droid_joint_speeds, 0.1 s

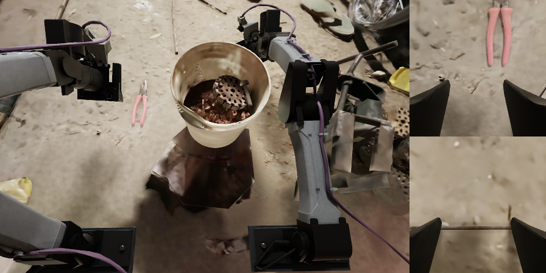R joints 1 172 143 -27 -16 -22, 634 -200 18, 54 29 -79, 47 -88 0, 85. L joints 1 109 65 -18 3 5, 404 255 150, 46 -4 -89, -8 -100 0, 66. Camera 72 -21 696, 35 -2 -94, -1 -100 1

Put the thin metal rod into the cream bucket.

[0.00, 0.07, 0.31, -0.69, 0.21, -0.09, 0.01, 0.00, 0.00, 0.00, 0.00, 0.00, 0.00, 0.24]
